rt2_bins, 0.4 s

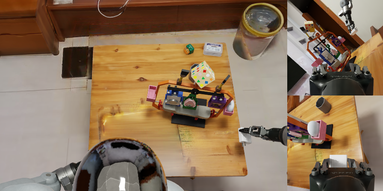R 347 -434 145, 35 50 -79, -4 -83 -55, 50. L 281 64 145, 50 -87 1, -60 -35 -72, 63. Camera -64 -32 1318, 44 0 -90, 0 -100 0

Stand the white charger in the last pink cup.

0 104 158 130 143 132 120 234 128 126 127 128 127 128 99
